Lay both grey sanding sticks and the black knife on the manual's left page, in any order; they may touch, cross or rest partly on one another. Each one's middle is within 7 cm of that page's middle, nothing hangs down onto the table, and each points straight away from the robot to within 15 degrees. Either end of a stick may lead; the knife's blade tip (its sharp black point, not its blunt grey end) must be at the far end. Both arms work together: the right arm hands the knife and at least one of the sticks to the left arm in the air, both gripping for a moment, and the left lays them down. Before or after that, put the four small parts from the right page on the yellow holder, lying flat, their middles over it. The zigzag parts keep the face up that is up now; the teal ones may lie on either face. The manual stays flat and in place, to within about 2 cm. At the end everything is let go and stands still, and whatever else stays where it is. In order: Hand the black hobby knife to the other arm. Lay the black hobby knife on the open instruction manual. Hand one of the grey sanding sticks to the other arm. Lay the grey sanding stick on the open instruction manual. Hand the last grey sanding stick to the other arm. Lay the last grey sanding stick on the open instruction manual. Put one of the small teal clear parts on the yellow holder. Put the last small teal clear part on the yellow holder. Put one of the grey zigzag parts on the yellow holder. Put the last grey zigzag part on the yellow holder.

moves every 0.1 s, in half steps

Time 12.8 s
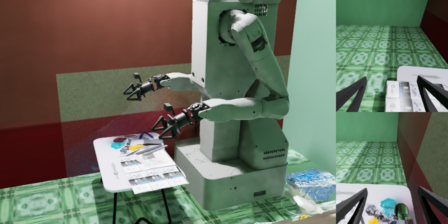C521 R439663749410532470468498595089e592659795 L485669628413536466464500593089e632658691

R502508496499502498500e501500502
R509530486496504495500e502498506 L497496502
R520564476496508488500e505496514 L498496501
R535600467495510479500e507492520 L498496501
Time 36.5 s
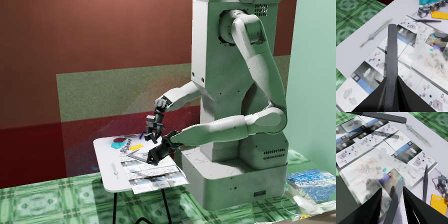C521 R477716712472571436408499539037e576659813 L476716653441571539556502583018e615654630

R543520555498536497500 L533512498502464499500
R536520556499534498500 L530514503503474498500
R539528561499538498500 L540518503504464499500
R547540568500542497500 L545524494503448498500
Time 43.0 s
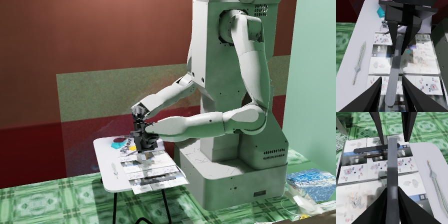C521 R466714677513566426402499482018e532664796 L468704661476571567594500534036e588648614

hold
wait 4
R495496496503494500500e495502486
R483488490506482501500e489504454
R471480484510474503500e482506427
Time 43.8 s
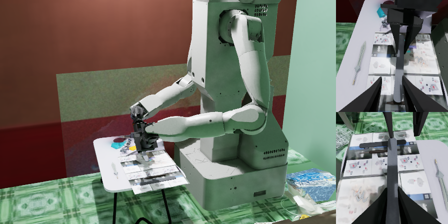C521 R467716679521570432404502472018e532665794 L468704662476571567594500534036e588648614

R466472477505480504500e481504430
R481478477500492503500e489502461
R495490486
R503502498
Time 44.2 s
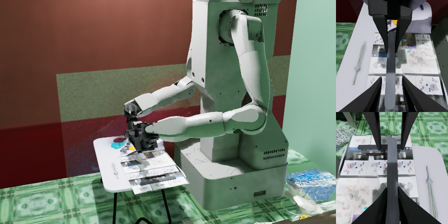C521 R462711676524570433406500466018e529665785 L468704661476571567594500534036e588648614

R503504500
hold
hold
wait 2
L500508503
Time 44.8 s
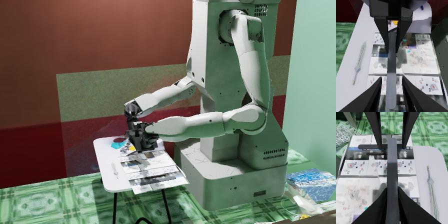C521 R463711676524570433406500466018e530665786 L468704661476571567594500534036e588648614

L497518507
L494530512
L495536516
L495526516
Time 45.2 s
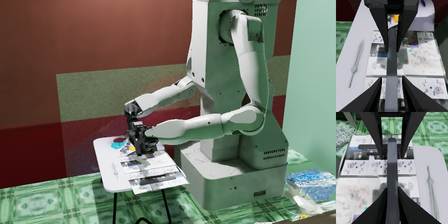C521 R463711676524570433406500466018e530665786 L468710664477571567594499534036e587649616

L497516510
L497506502500498500495
L497502500498498501495
L499500498498500501490
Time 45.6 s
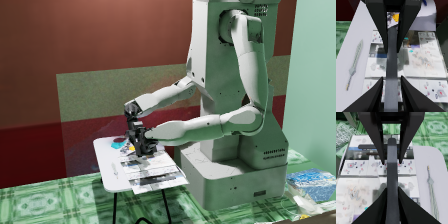C521 R463711676524570433406500466018e530665786 L467711664476571566594500534029e586650617

L500500500500500500490
L500500500500500500490
L500498500500500500490
L500498500500500500490
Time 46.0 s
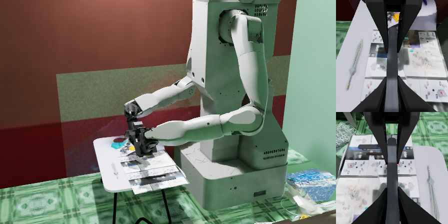C521 R463711676524570433406500466018e530665786 L467711664476571566594500534019e586650617

L500500500500500500491
L500502500500500500495
L500500500500500500495
R500500500500500500523 L500500500500500500495
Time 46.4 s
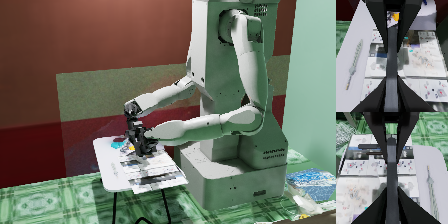C521 R463711676524570433406500466022e530665786 L467711664476571566594500534019e586650617

R500500500500500500523 L499500498500500500505
R497488512500500500515
R495474524
R501468559499514498500 L506502498500488500500
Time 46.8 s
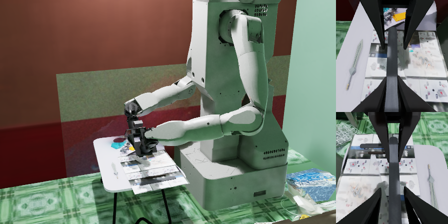C521 R462709679523570433405500467039e531665788 L467711664475571566593501536019e587650618

R499474550497514500500 L506502498500488500500
R513484569497518500500 L517508503502484499500
R518494546499512498500 L515510507500488497500
R524490554495518496500 L525512504503472498500
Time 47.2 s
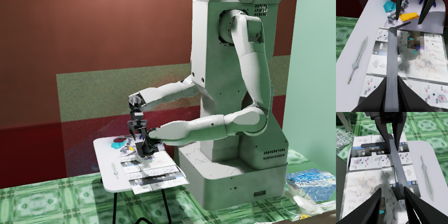C521 R463704689515569429402500479039e540665797 L467711663467571562589501546019e592651619

R518494556496522498500 L518508501502476499500
R521492569496526498500 L528512504503470498500
R530496565496522498500 L526516508500476497500
R531494566493524497500 L529516506503468498500
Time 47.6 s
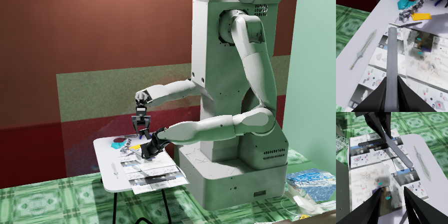C521 R465702702502566425400499496039e553664805 L470713661454571553577502564019e601653623

R527496562493524497500 L521512509502474499500
R528494566493526497500 L528514512503466498500
R526494560496524498500 L527516510503472498500
R530490562494526499500 L533518511504462499500
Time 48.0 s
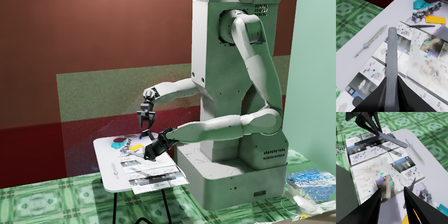C521 R468701716488564424401499514039e569661810 L473714660443571541560502580019e610655631

R525492558494524499500 L525516511503474498500
R530490565492526499500 L531518512503462498500
R525492558494524499500 L521514512503474498500
R527490567493528500500 L527516510504462499500
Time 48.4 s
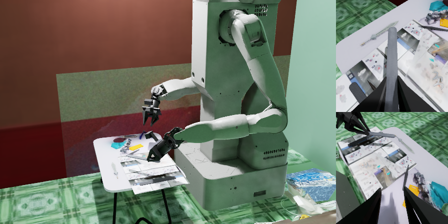C521 R471699729474561425405499532039e586657811 L476716659435571527541502591019e618658643

R526490556493522500500 L522514516504474499500
R532486578491532501500 L529520509504462499500e541514601
R534484609492544503500 L535528511503450498500
R540478634491554504500e644432453 L539530499502434499500e540512671
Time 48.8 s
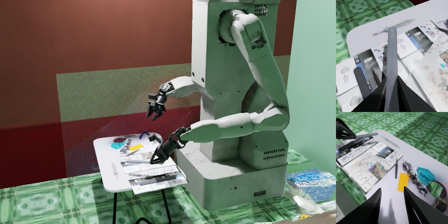C521 R474695746456556430415499553039e603650808 L479719657429570508515503599019e624660659

R551484631490552503500e635428444 L547538518506432498500e531504690
R547484626490552503500e618430441 L549542514506424498500e518496702
R536488590492538503500e581448458 L544544503504428499500e504492682
R526494550496522501500 L543550501504434499500e495490660
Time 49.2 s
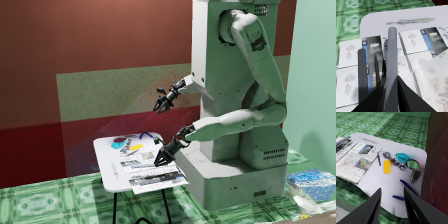C521 R482694768436552444435500576039e622639800 L484723657430570486483502598019e627661682

R509494513497506502500 L536556509504452499500e492492612
R497490502 L528560514505470496500e491494563
R498496501 L515544517505492496500
R498496501e499496518 L506520501
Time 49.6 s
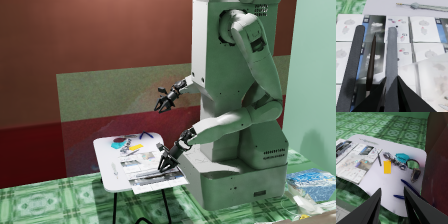C521 R482693768434551445436501577039e624638799 L489733660434572477466500594019e626660694

R498496501e499496518 L499504488
L498500494
hold
hold
